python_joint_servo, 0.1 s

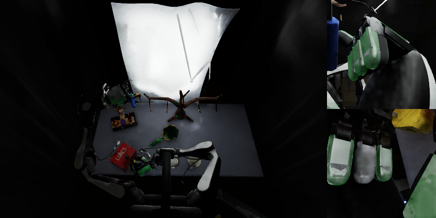R joints -37 -106 74 -99 43 -91, 231 223 55, 34 61 -72, 87 -49 0, 50, tips 37 110 70, 42 35 76, 23 75 5, 37 73 -8, 46 76 -27. L joints -30 -49 94 101 -70 -14, 513 225 402, 25 -62 -75, 16 -73 66, 19, tips 22 -94 80, 22 -48 82, 17 -74 18, 35 -74 8, 51 -73 -3. Camera -157 2 1291, 56 2 -83, 4 -100 0
right.servo_j([-0.638, -1.853, 1.297, -1.729, 0.745, -1.595])
right.gripper.move(0.050)
right.move_thumb(0.037, 0.110, 0.070)
right.move_index(0.042, 0.035, 0.076)
right.move_middle(0.023, 0.075, 0.005)
right.move_ring(0.037, 0.073, -0.008)
right.move_little(0.046, 0.076, -0.027)
left.servo_j([-0.527, -0.861, 1.649, 1.765, -1.227, -0.237])
left.gripper.move(0.019)
left.move_thumb(0.022, -0.094, 0.080)
left.move_index(0.022, -0.048, 0.082)
left.move_middle(0.017, -0.074, 0.018)
left.move_ring(0.035, -0.074, 0.008)
left.move_little(0.051, -0.073, -0.003)

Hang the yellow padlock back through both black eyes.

right.servo_j([-0.629, -1.776, 1.190, -1.739, 0.727, -1.576])
right.gripper.move(0.056)
left.servo_j([-0.322, -0.784, 1.510, 1.624, -1.133, -0.039])
left.gripper.move(0.000)
left.move_index(0.022, -0.047, 0.082)
